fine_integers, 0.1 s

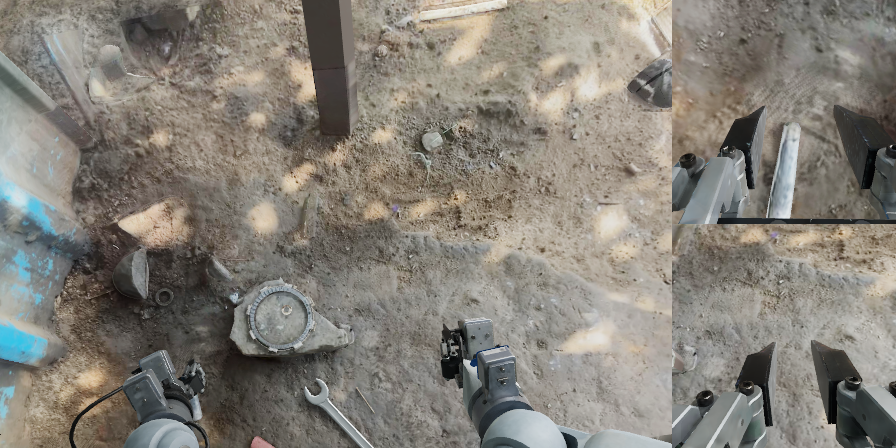R 330 -210 182, 61 11 -78, 17 -99 0, 24. L 280 245 60, 46 15 -88, 44 -90 8, 45. Camera 178 -25 1222, 30 0 -96, -1 -100 0
32979,-21028,18183,-29028,-2515,-10097,2354,27989,24514,5984,-29264,-7044,-7664,4459

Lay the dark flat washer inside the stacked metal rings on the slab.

32998,-21055,18166,-29045,-2518,-10101,2432,33080,25933,6456,-27921,-9254,-7431,4554
